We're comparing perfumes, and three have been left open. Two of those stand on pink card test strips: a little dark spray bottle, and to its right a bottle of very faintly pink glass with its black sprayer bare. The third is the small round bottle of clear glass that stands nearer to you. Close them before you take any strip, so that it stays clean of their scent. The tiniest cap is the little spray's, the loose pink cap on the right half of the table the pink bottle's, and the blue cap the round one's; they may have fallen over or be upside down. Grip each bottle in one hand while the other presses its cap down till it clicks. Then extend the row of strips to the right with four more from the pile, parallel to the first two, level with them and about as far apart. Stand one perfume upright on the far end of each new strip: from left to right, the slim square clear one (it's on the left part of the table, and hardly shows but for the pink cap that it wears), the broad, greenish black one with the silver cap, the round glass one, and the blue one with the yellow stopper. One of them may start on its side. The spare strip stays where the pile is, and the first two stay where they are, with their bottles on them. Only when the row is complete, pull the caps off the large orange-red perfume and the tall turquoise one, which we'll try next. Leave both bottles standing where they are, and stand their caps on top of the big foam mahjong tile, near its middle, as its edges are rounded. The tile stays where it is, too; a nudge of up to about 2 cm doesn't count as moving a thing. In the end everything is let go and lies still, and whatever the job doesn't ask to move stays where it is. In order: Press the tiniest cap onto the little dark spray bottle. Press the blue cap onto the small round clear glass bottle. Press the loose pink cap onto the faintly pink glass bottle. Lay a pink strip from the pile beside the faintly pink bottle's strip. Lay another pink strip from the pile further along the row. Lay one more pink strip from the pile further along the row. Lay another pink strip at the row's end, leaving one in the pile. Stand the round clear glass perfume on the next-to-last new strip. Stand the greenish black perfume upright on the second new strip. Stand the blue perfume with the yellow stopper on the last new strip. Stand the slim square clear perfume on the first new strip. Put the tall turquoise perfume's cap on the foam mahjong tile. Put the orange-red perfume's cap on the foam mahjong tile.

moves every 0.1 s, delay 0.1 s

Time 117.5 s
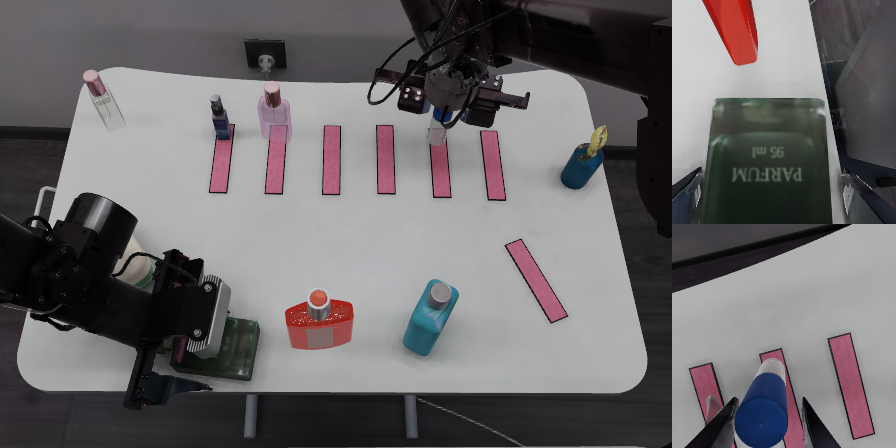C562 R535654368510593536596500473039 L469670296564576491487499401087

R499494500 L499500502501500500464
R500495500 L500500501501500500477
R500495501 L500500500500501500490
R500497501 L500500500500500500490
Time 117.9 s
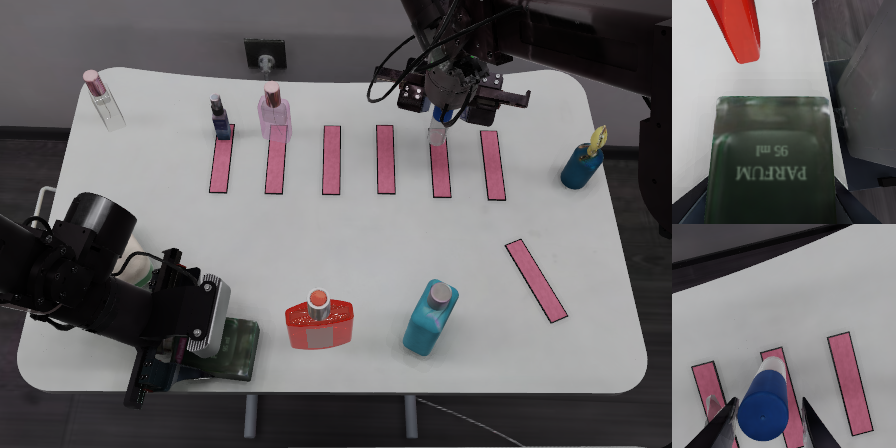C562 R535653368510593536596500473039 L469670297564576492488500401063

L500500500500500500490
hold
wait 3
R500492500499499504520 L501492501
R500485500498499509520 L502484501
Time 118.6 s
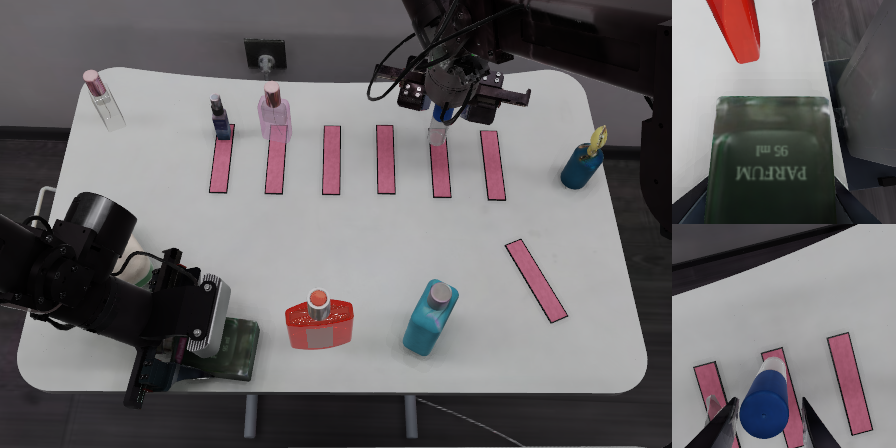C562 R535653368510593536596500473043 L469670297564576492488500401063

R501475500498497515512 L504472502501500500490
R503470499498496518500 L506465503501501501490
R506468495500494518500 L501468507504500507490
R507469492501494516500 L495475510507499512490
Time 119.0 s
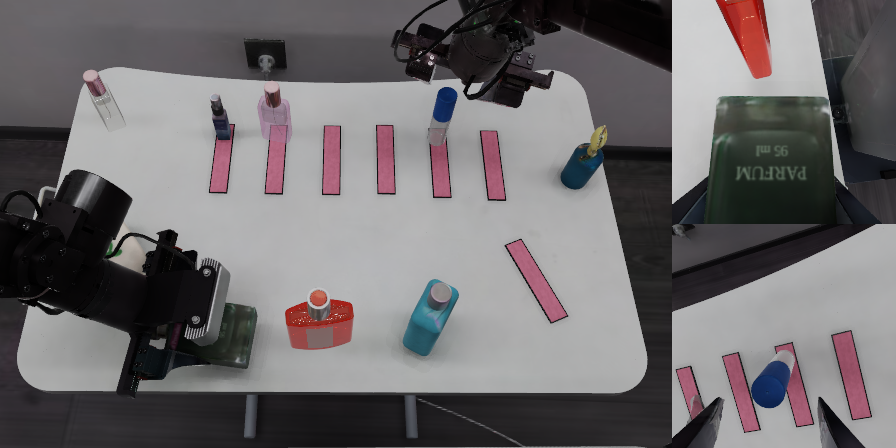C562 R536644368496594535595514474059 L469662299562578494487503401063

R511472489504493512500 L490479512510498515490
R514475487507492510500 L489478514512498516490
R518482484510492504500 L492476517513500515490
R521488483513493500500 L494474520514501514490
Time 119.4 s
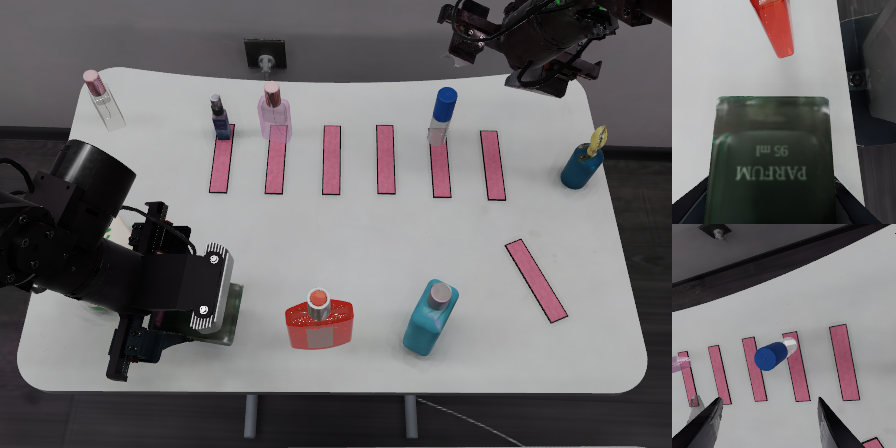C562 R543631364478589539593531481059 L465653304544590507486514402063

R523497481514495495500 L499474524515505513490
R523503482515495492500 L502474527515507513490
R524507483514497489500 L507475529515510512490
R524509483513498488500 L510476530514512512490
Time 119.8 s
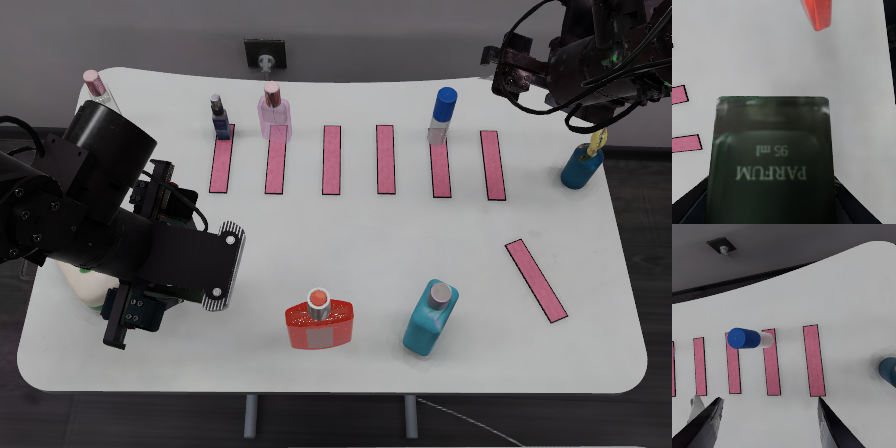C562 R553630355481583552596528491059 L464644312528594520476528407063

R524512483513499488500 L513478530513514512490
R524513483512500488500 L515479531513515511490
R524515485512500489500 L518481530513516511490
R524515485512500489500 L521481530512516511490
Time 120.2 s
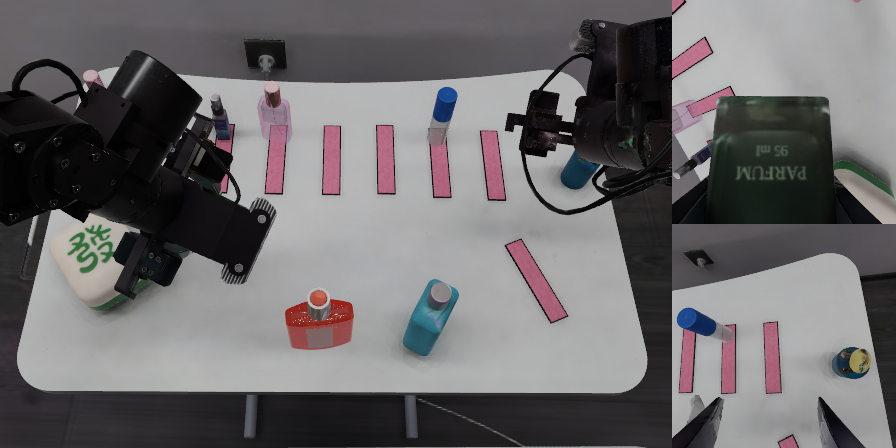C562 R562636347493577563599514493059 L469638322519594530456535418063

R523517487512500490500 L523483530512516511490
R522517489512500490500 L524484530512516511490
R521521497512500492500 L525487529512517511490
R520523505513500494500 L527487529512517511490
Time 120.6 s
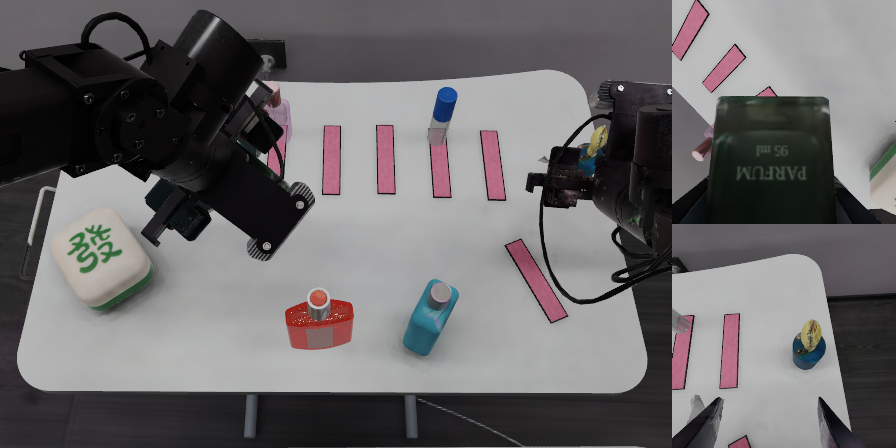C562 R571644340503569572600503493059 L477634332513592537435536433063

R518523511512499497500 L527489529512517510490
R516521513512498499500 L528490529512517510490
R509514517510497500500 L529492530513516510490
R503510519506497500500 L531493530514516509490
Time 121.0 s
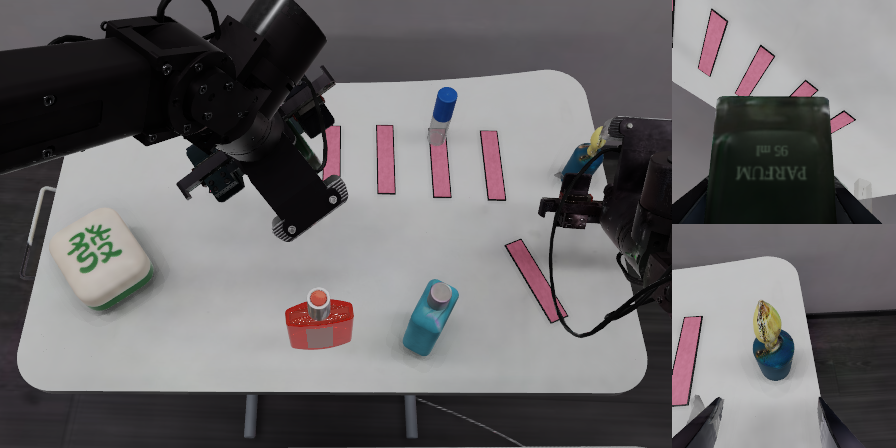C562 R579654343507560579600500491059 L487634341510590543417532454063

R499503514504497500500 L531495530514516508490
R497501505502498500500 L530496530514516508490
R497501500 L530498530514516508490
R498502499 L530499529515516508490
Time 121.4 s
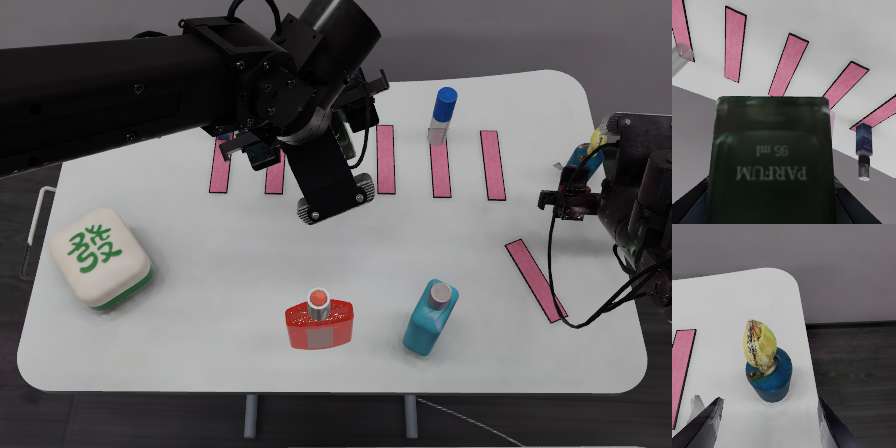C562 R580655347506557582600500492059 L496636349511586550407527473063

R498502499 L529501529515516507490
R498502499 L529502530515515506490
L528503530516515506490
L528504530517515506490
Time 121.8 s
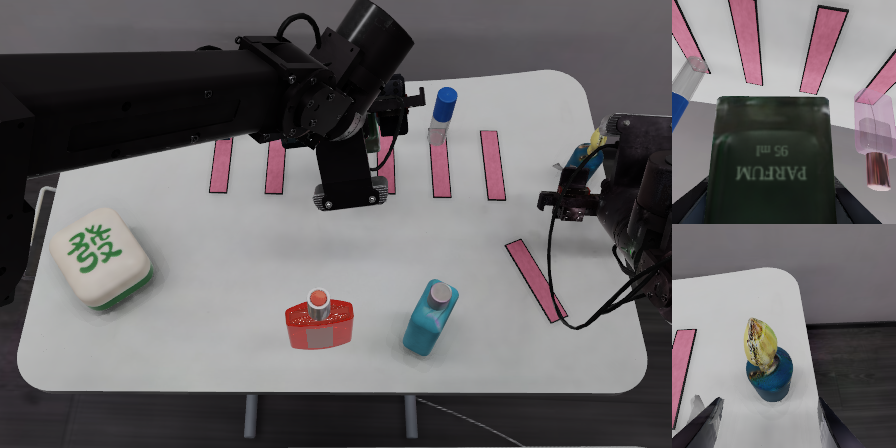C562 R580655347506557582600500493059 L506643359514580558402518500063

L528505529517515507490
L526504527517513506490
L518497520514509503490
L515495517512506502490
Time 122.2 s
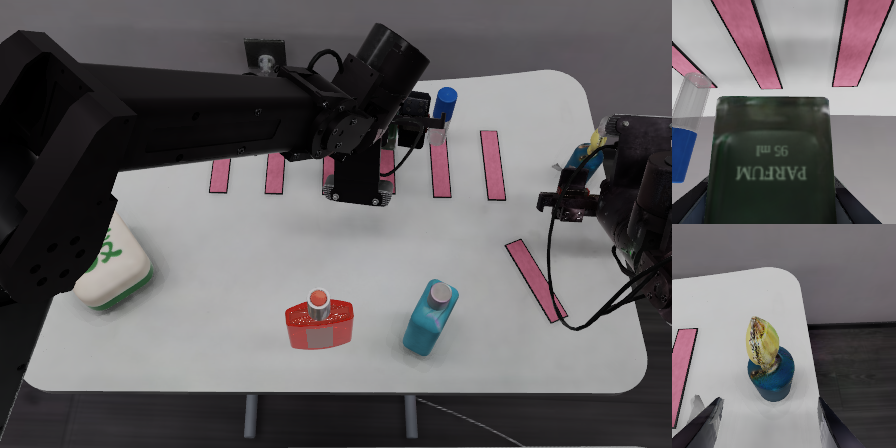C562 R579656347505557582600500493059 L514650366519574564402508519063

L514495516511505502490
L512498515511505502490
L510496513510504501490
L509490511508502499490
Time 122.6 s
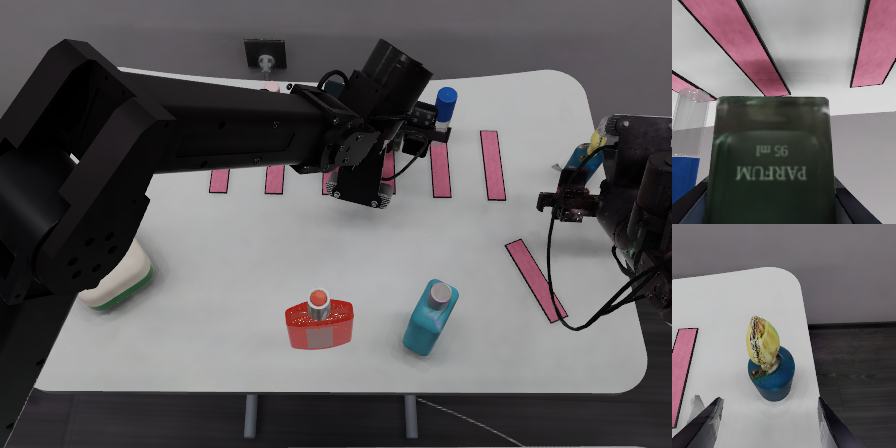C562 R579656347505557582600500493059 L517656369522570568404501529063

L506490509506500499490
L505492508505499498490
L505493508505498498490
L504493508505498497490
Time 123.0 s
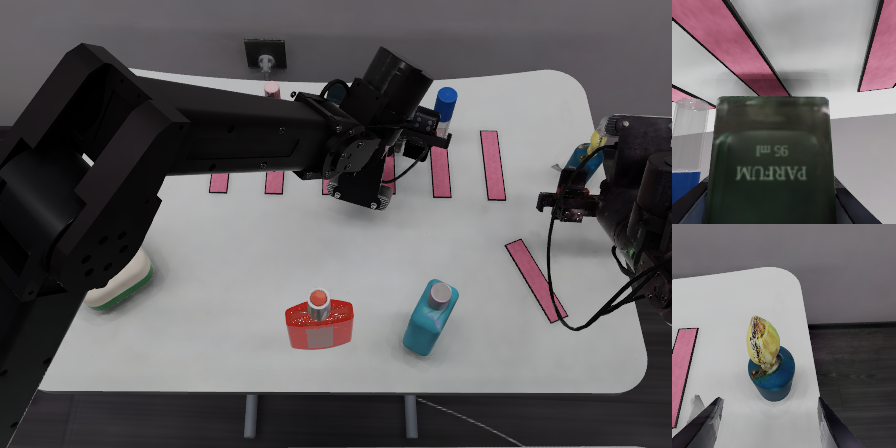C562 R579656347505557582600500493059 L518658370522569569405499531063

L504492508505498497490
L504490508505498497490
L504490507505498498490
L503488507505498498490
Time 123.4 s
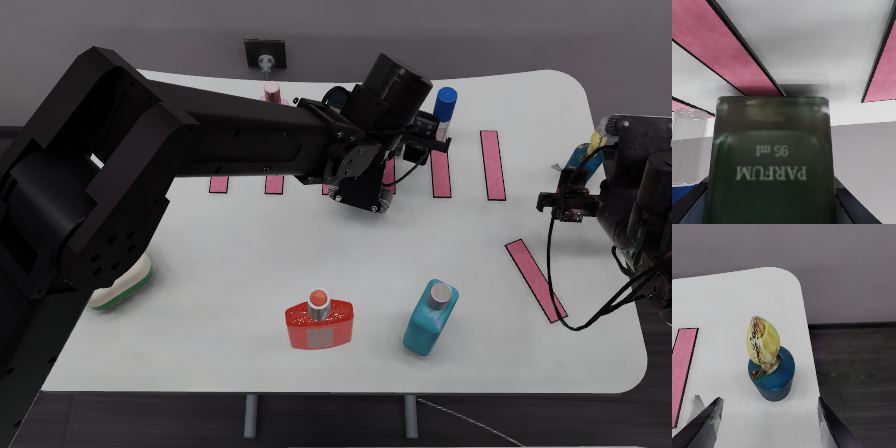C562 R579656347505557582600500493059 L518660370522569569405499531063

L503487507505498498490
L504486507505499497490
L503486507505499497490
L503488505504499498490
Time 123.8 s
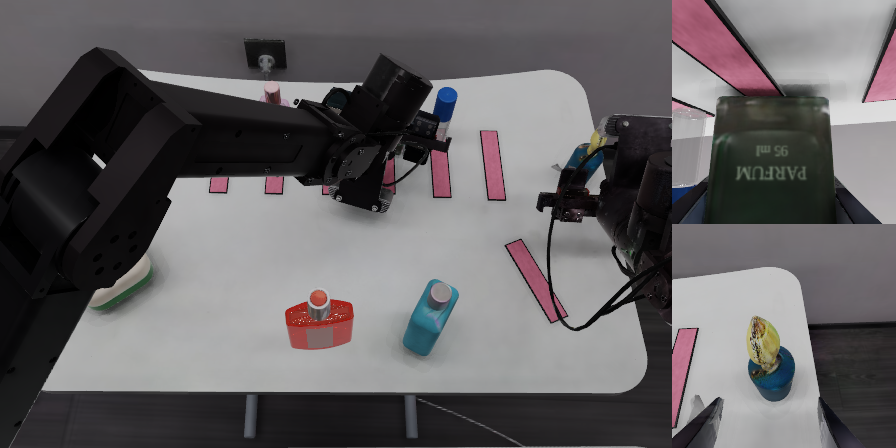C562 R579656347505557582600500493059 L518660371522568570405499531063

L501492503
L501494501
L502494501
L502495501
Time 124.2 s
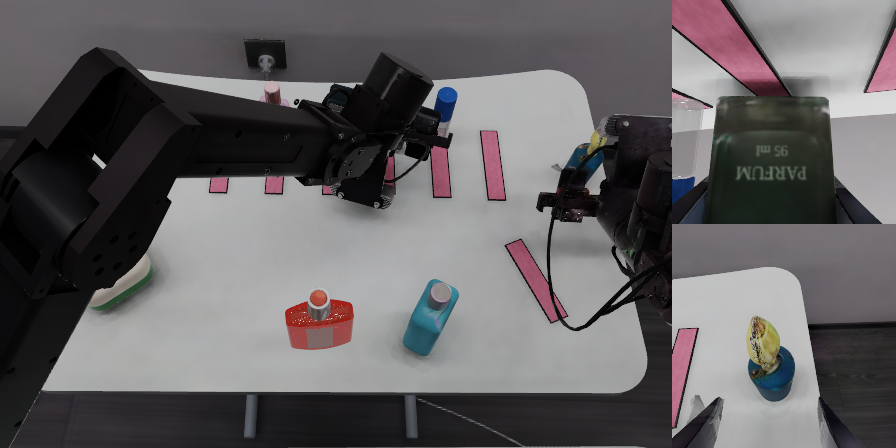C562 R579656347505557582600500493059 L519658372522566572405499530063

L501497501
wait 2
L500502501
L500505502
L500507502
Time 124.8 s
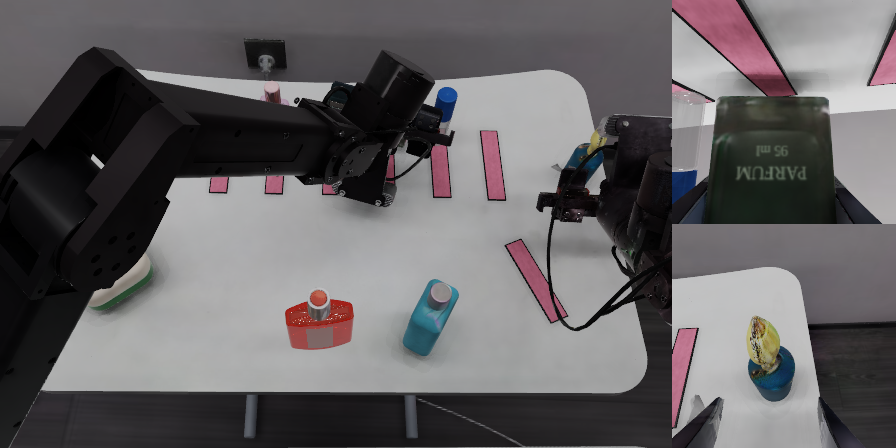C562 R579656347505557582600500493059 L519657372523565572405500530063

L500509502
L499513500
L498514500
L498512500
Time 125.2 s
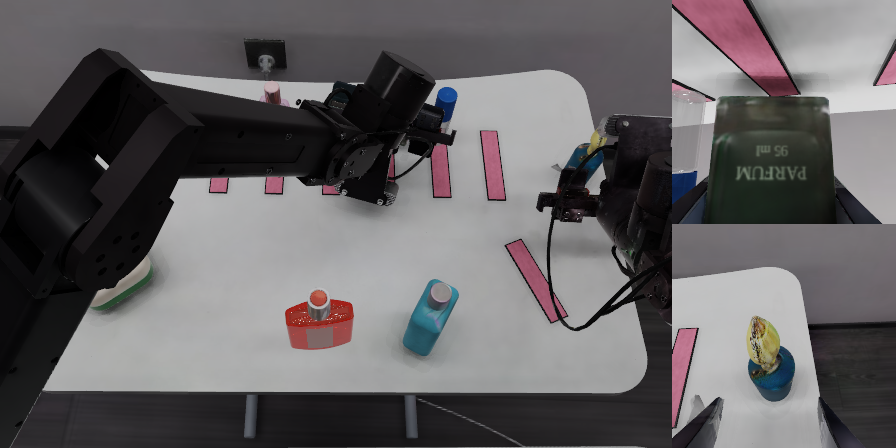C562 R579656347505557582600500493059 L520658372523565573405500530063

L498512500
L497513499498499501490
L496514497497500502490
L495515496497500502490
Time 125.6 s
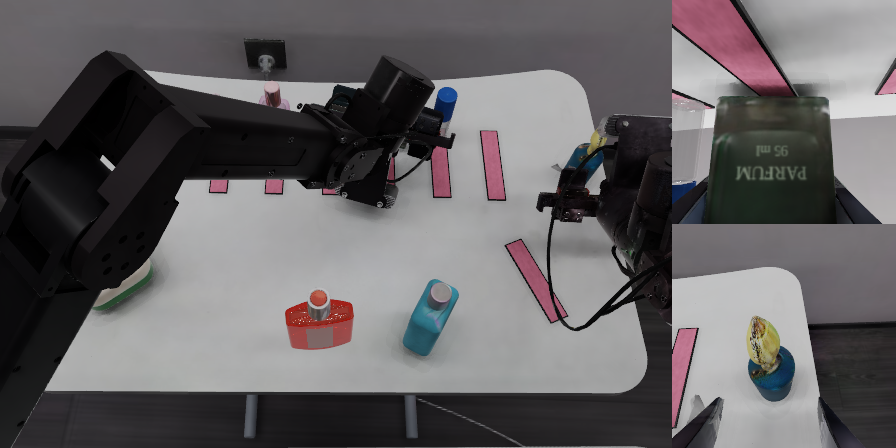C562 R579656347505557582600500493059 L520660372523565573405500530063

L495516496497500502490
L495515496497500502490
L496513497497500502490
L497511498
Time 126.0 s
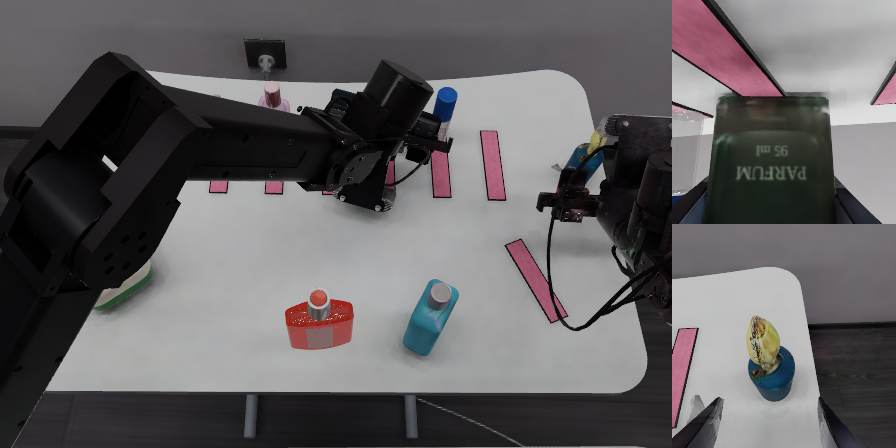C562 R579656347505557582600500493059 L519661372522566572405499530063

L497511498
L497510498
L497511498
L497510498
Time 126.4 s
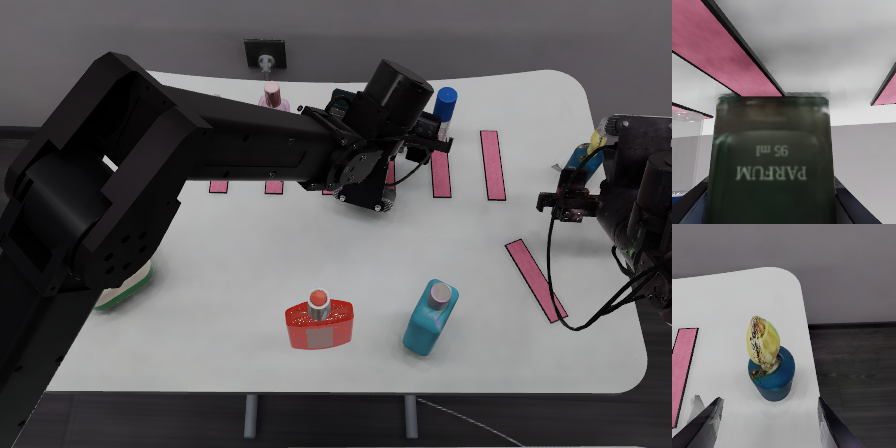C562 R579656347505557582600500493059 L519661372522566572405499530063

L497509497
L500500500500500500490
L500500500
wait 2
R501505506 L500501500500500500515
R502509513 L500500500500500500515
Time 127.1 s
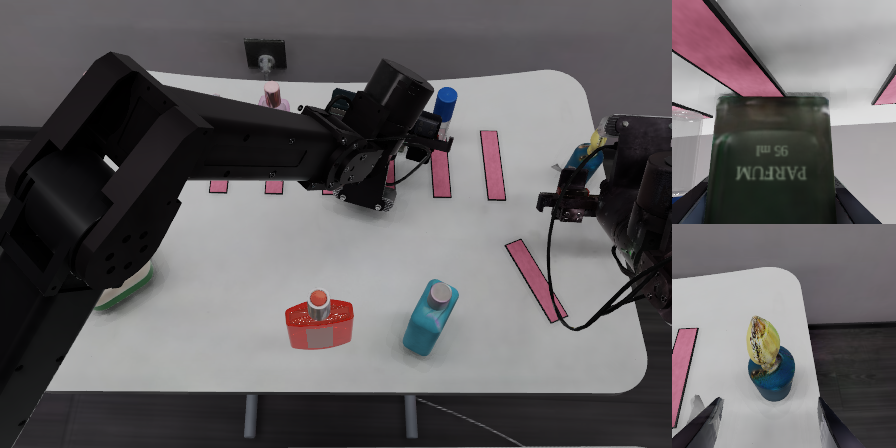C562 R579656347505557582600500493059 L519661372522566572405499530064

R502510517 L500500500500500500511
R502509518
R502508516 L500495496
R502507514 L498490493
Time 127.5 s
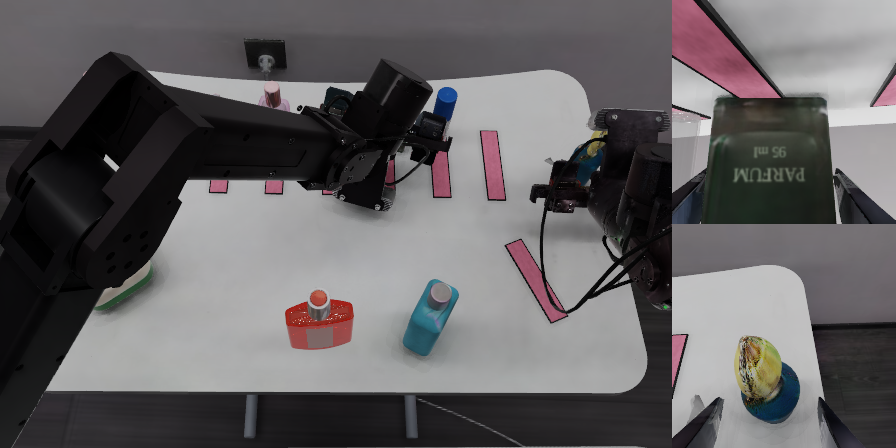C562 R579661353505557582600501494059 L519662372522566572405499530076

R501504510 L498485491
R501502506 L500481492
R501501504 L499485492
R501501504 L498490492
